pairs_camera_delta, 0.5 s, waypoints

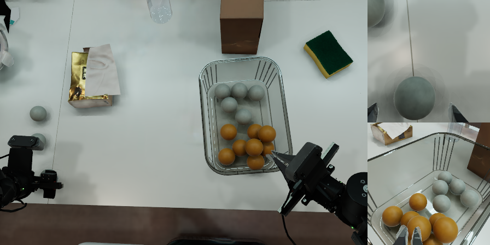R 186 70 703, -66 -49 57, 66 -74 12, 6. L -332 132 823, 13 0 99, 99 7 -13, 57. Camera 845, -8 -26 -96

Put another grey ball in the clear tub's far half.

R: position x=+7 y=+10 z=+17 rotation rx=-3.8 ry=+2.2 rz=+0.8 grip=+1 | L: position x=+0 y=-1 z=+21 rotation rx=+0.3 ry=-1.0 rz=-0.4 grip=-32
